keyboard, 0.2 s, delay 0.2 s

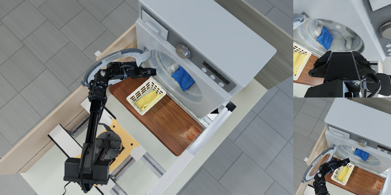R 4 725 273, 81 51 28, 58 -78 -24, 45. Camera 1061, 0 97 25, 100 0 0

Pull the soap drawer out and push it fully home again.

> a5 r19 w11 k1 q5 l7 x5
